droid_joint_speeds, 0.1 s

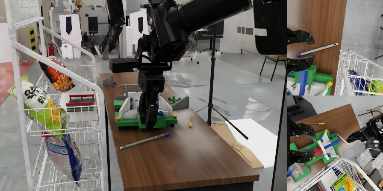R joints 87 -129 -87 -120 -105 56 -20, 408 -50 226, 26 43 -86, 85 -52 0, 31. L joints -86 38 -108 -73 153 39 48, 506 182 80, 9 -9 -99, 11 -99 10, 33. Camera 698 1046 438, -20 -94 -29, -98 21 0

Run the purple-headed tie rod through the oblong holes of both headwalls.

[0.00, 0.00, 0.01, -0.01, 0.01, -0.01, 0.00, 0.67, 0.25, -0.24, 0.23, 0.51, 0.25, -0.02, 0.40, 0.63]
